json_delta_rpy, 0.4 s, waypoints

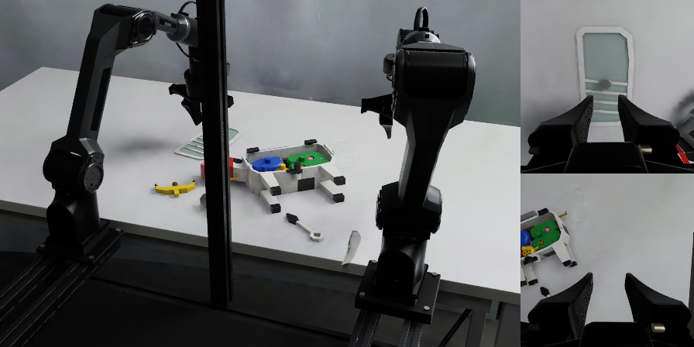R 247 -263 183, 47 6 -88, 13 -99 0, 44. L 434 204 66, 19 -4 -98, -24 -97 0, 33. Camera -943 -322 740, 84 24 -49, 27 -96 0

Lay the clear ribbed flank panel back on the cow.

{"right": {"position": {"x": 0.0, "y": 0.0, "z": 0.2}, "grip": 0.43}, "left": {"position": {"x": 15.0, "y": -4.9, "z": -45.4}, "rotation": {"roll": -0.2, "pitch": 0.0, "yaw": 0.1}, "grip": 0.34}}
